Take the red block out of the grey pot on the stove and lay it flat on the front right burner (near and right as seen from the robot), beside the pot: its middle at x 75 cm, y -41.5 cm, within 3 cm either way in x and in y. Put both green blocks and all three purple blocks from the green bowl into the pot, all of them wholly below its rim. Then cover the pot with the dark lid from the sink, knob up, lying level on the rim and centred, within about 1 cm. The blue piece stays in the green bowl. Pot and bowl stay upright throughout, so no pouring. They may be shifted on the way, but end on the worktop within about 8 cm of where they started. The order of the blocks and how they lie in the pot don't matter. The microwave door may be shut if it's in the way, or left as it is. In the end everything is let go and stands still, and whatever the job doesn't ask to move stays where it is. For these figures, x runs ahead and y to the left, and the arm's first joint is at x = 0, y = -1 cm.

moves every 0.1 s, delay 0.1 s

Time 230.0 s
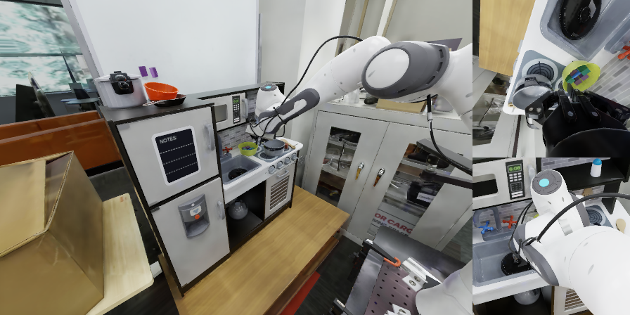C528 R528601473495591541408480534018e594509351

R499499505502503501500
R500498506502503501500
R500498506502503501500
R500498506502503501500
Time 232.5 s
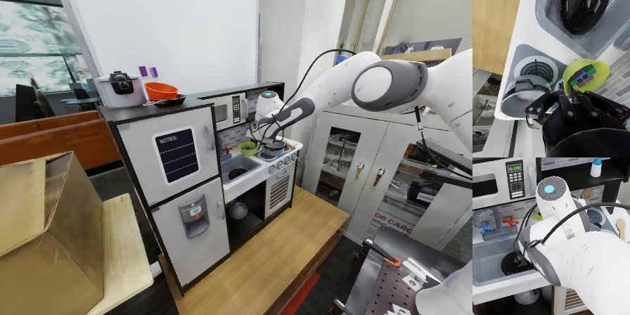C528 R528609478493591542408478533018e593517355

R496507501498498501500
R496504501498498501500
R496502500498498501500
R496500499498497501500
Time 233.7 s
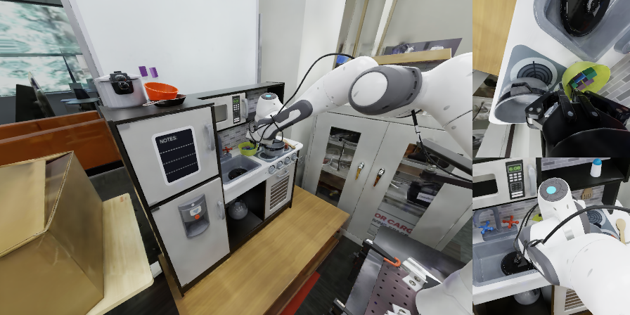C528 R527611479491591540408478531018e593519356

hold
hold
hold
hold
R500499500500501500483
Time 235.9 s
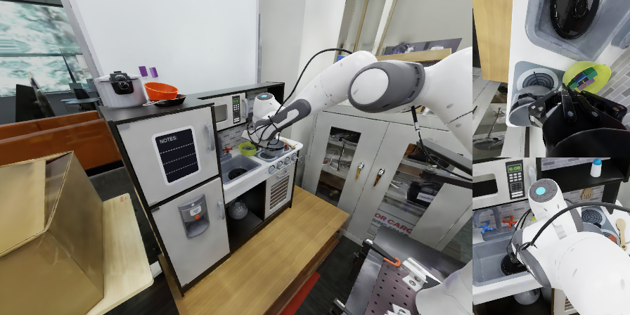C528 R527610472499592540418477552004e589514352

R517494465501520497497
R517494470501517497497
R516495475501514498497
R515495480501511498497
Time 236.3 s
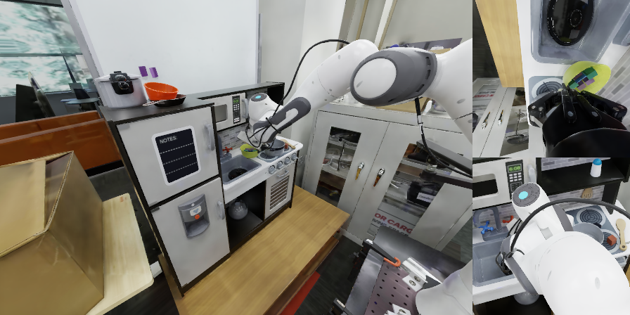C528 R528610465507592538428478566004e586509348

R514496482502510498497
R513497484502508498497
R511497486502507498497
R510499487501504498497
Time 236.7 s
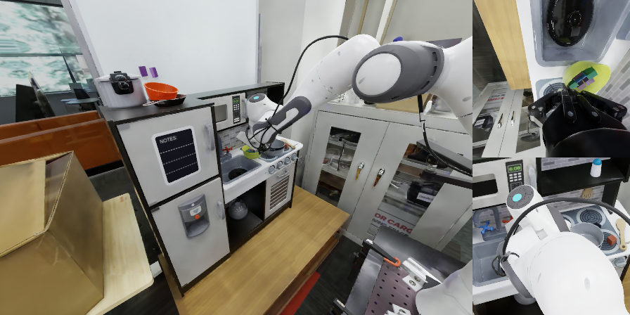C528 R529610461511592538437477574004e584507345

R510501489501503497497
R509501490501501497497
R509501491
R509501492
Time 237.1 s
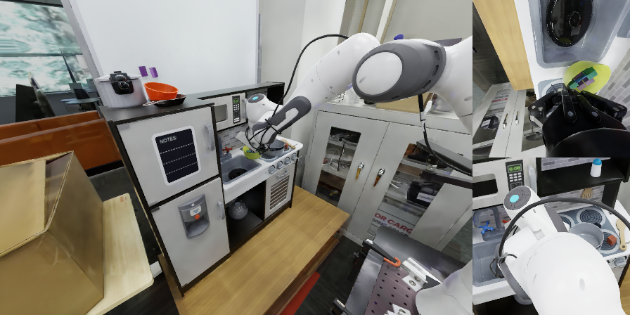C528 R530610461512592538439477576004e584506345

R509501492
R509501492501499497514
R508501492500499498514
R506501494500500499514
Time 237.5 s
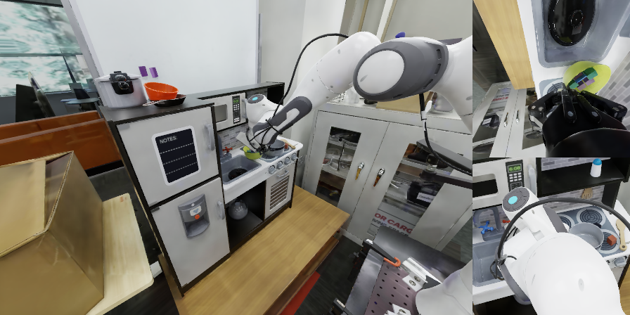C528 R531610459514592538439478576008e584505344

R502499498
R499497501
R497497502
R497498503
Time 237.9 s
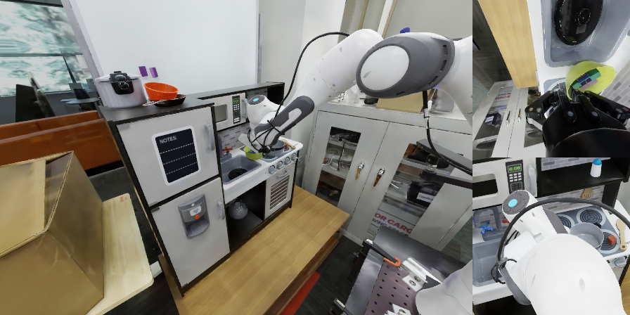C528 R533610458515592537439479576018e584504343

R497499503
R497500503
R498501502
R498501502
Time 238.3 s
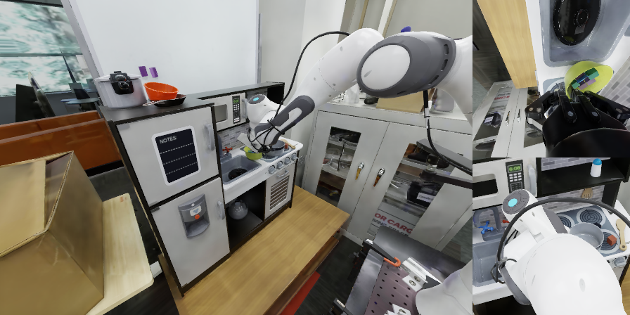C528 R532610458514591538439478576018e584504343

R499501502
R499501502
R499502502
R499502501
R499502501
R499502501
R499502501
R499501501
R499501501
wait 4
R498487496500499500500
R496474491
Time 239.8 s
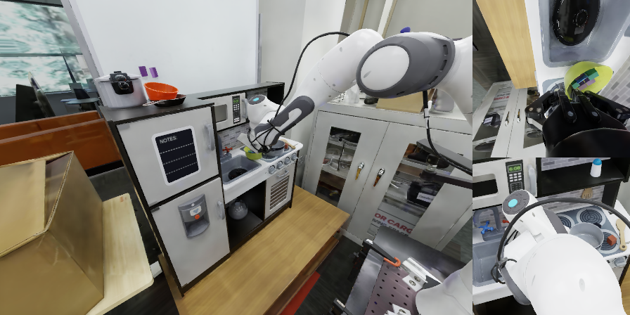C528 R532610458514591538439478576018e584504343

R495472490497491498500
R496472489494484497500
R497479490491478495500
R498486491490475495500
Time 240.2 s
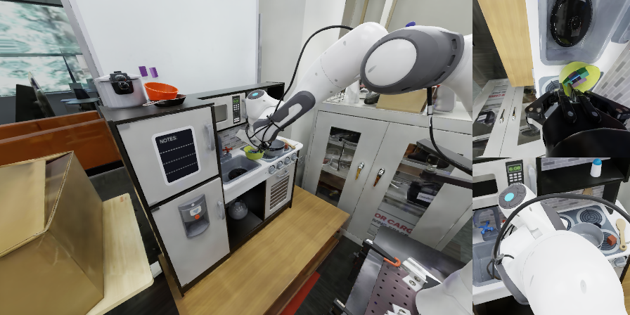C528 R529604458512591539432479570018e585502342

R496491494489474495500
R494495495489474495500
R491496497489474495520
R488498498489474495520
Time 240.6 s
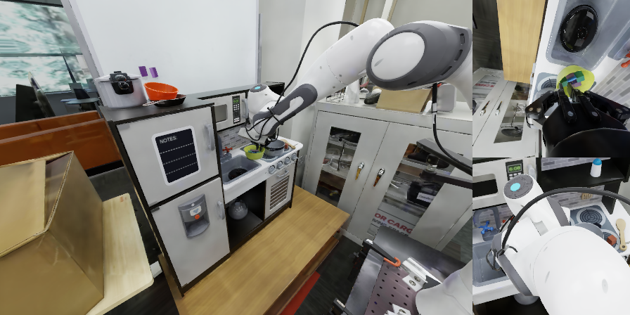C528 R527601458507594534415488551020e588502344

R490501499491480496518
R490502500491481497510
R490502500491480497500
R492501499491482497500
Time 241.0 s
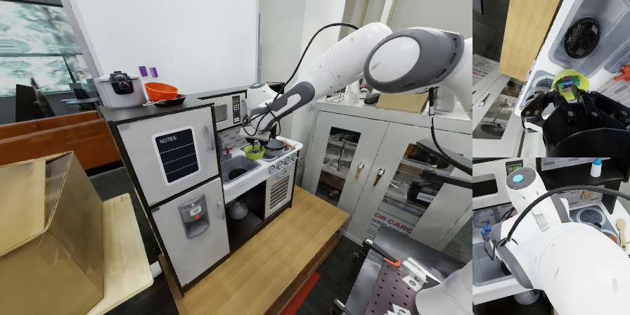C528 R525601458505595530407494536038e589504346

R492499500491482497500
R491499500491481497500
R491499500491482498500
R493499500493487499500
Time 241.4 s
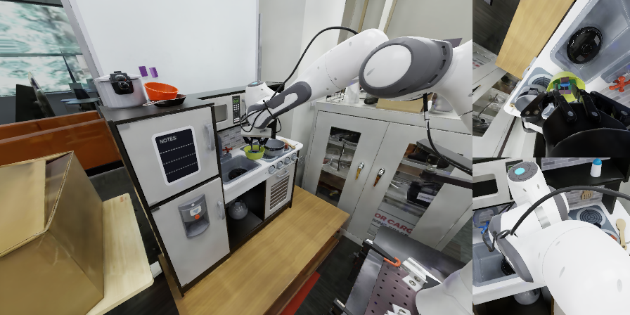C528 R522601459505597525402500518039e588508348

R495499499495492500500
R497499498496495501500
R498499496496497501500
R499498495496497501500
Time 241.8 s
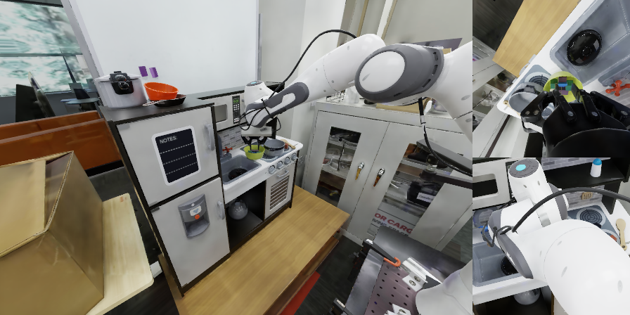C528 R521602460504597524401501513039e588510350

R500498495496497501500
R500497496497498501500
R501498498
hold
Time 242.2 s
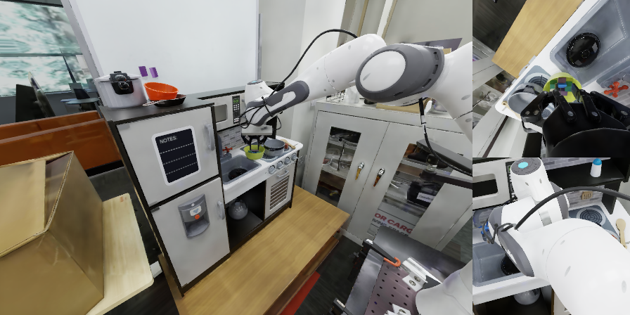C528 R521601459502598521401500511039e588510350

hold
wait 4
R500507503
R499513506502500499500
R499518509
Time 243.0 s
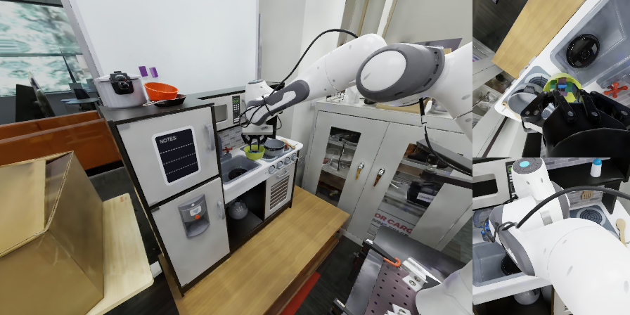C528 R521602459502598520401500511039e589511350

R498521511504500499500
R498515512505500499500
R498513512505499499500
R498511510505500499500
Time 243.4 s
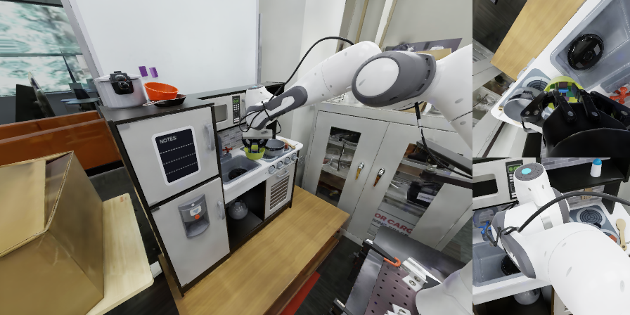C528 R521607459502598520401500511039e588513351

R498508510505500499500
R499509509505500499500
R499509508505500498500
R500507508504500498500
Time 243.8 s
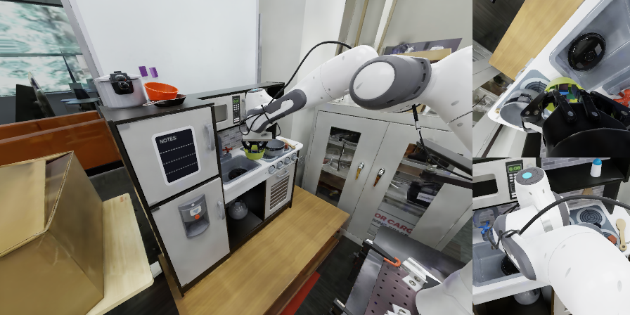C528 R521611460501598520401499511039e588515352

R500508507504500498500
R500508507505500499500
R500507507505500499500
R500505507505500498500
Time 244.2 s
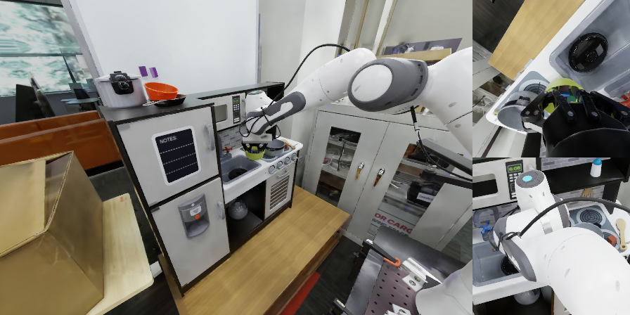C528 R521613460501598520401499511039e588516353

R501502506504500498500
R501500506505500498500
R501500506505500498500
R501500506505500498500
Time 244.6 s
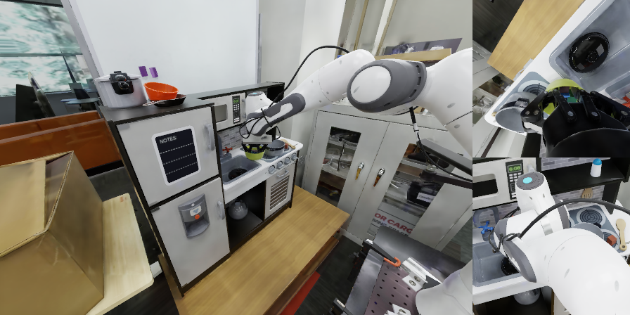C528 R521613460502598521401500510039e587516353

R500500504503501499500
R500501502
hold
hold
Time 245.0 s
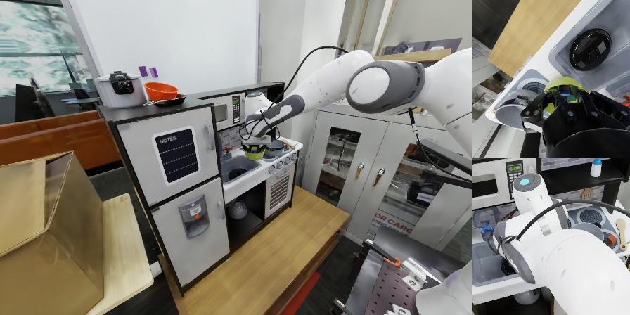C528 R521613461503597523401500510039e587517353

hold
hold
hold
hold
R500500499500500500461
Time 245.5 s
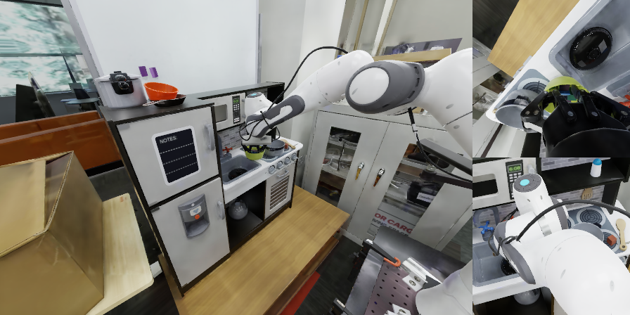C528 R521614461503597523401500511039e587517353

R500499499500500500461
R500499499500500500464
R500499499500500500474
R500499499500500500477
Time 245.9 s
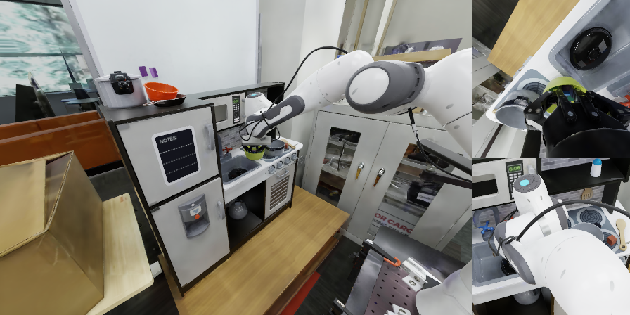C528 R521614461503597523401500511024e587517352

R500499499500500500477
R500499499500500500477
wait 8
R501497498
R501495497
R501492497
R501489498
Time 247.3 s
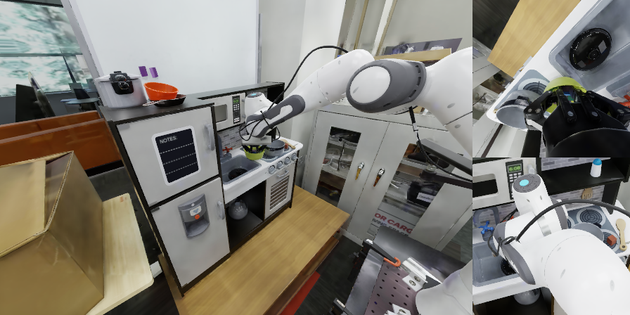C528 R521613461503597524401500511024e587516352

R502481498
R503475497
R511461484500506499490
R520450472500511498490
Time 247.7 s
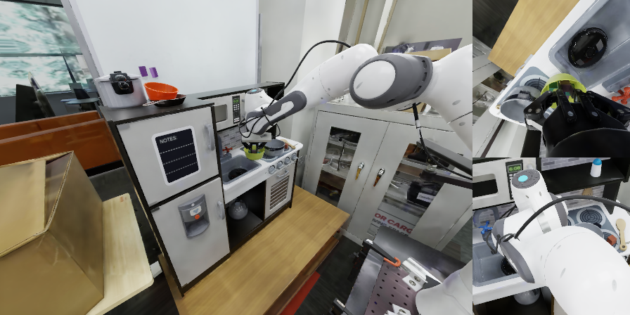C528 R521608461503597525401500511024e587512350

R533454478499515498490
R544461489500516497490
R545474499499515497490
R544490511499514498490
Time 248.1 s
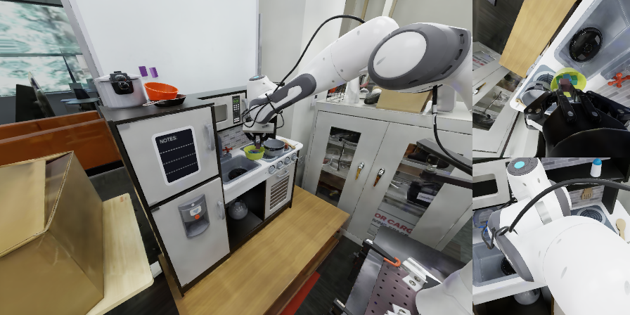C528 R528594458507596527403501524024e590503345

R539500520498513499490
R536505527498512499490
R524505522498509500490
R521506527499509501490
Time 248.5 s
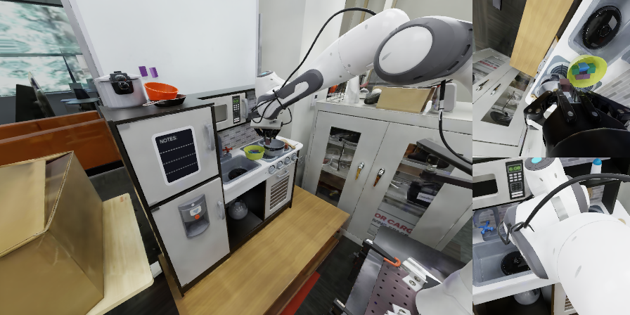C528 R543592463514595527407503537024e593501345

R520507531499510501490
R522507534499510501490
R517507531498509501490
R514508529498508501490
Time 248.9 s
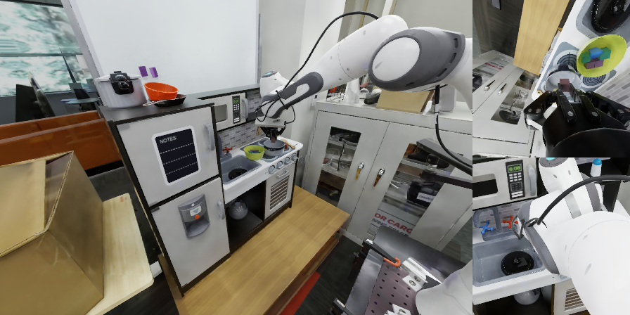C528 R551593471518595527411503546024e594504348

R510508525498507502490
R508507523498506502490
R507507520498505502490
R505506518498505502490
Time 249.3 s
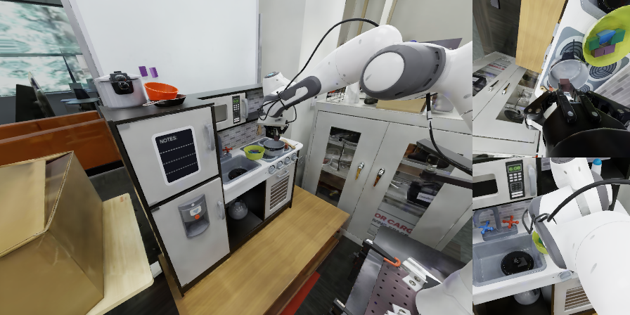C528 R556593476520594527414503551024e594509351

R503506515497504502490
R502506513497504502490
R501506512497503502490
R501506512498503502490
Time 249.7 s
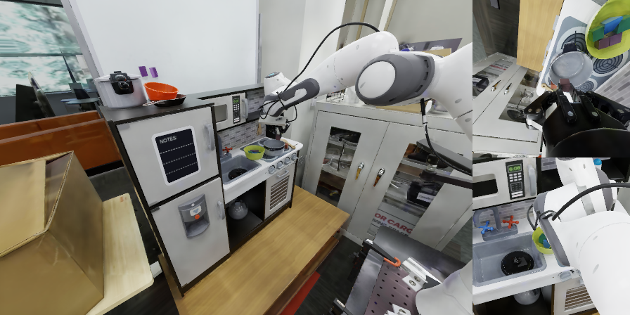C528 R559593479521594526416504554024e594512353

R501507512498503502490
R500507509498502503490
R498506507497502503490
R497506505497501503490
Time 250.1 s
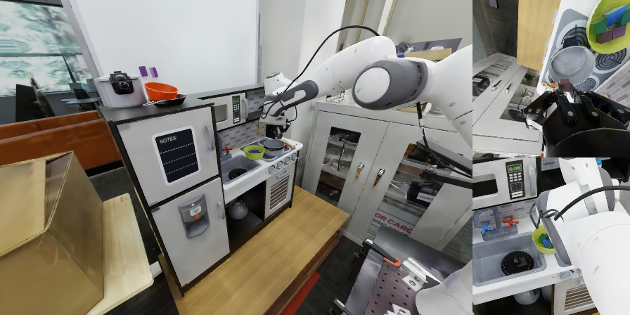C528 R560594481521594526417503555024e594514354

R496505504497501502490
R496506503497500502490
R495506502497500502490
R495504504
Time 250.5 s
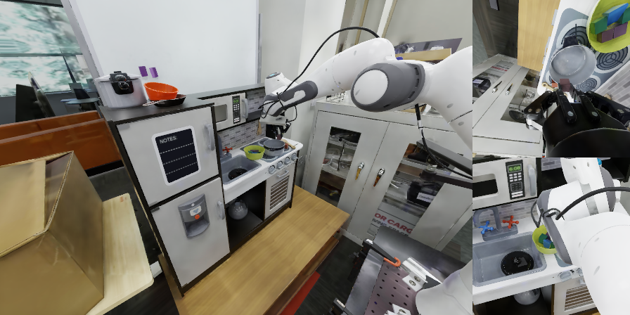C528 R560595481521594525418504556024e594515355

R495498505
R496493505
R497492504
R499493502
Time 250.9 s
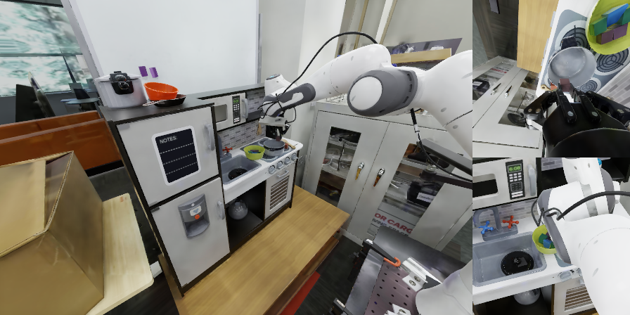C528 R559596482520595523417503556024e593518356

R500497500
hold
R501501499
R501501499
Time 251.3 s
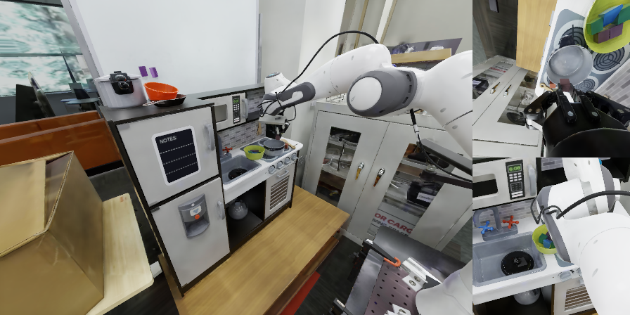C528 R559595482520595524417503556024e593519356

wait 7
R499511501498494500490
R497521503496487501490
R497530504497488501490
R497533506498492502490
R496530507500496502490
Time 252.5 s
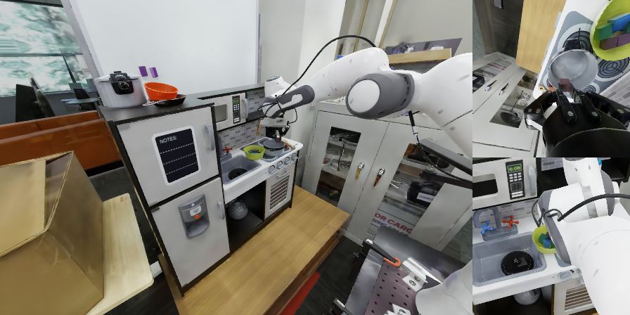C528 R559600482519596522412506548024e593520357

R495522507501498503490
R495516507502498503490
R495511507502499503490
R497510507502499502490
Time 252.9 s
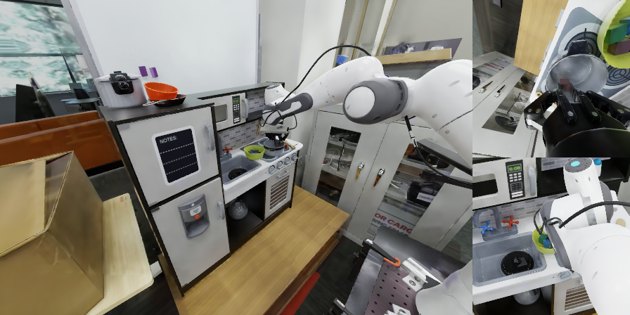C528 R559608482518596521411506546024e593524358

R497510506
R497509506
R498508505
R499508505
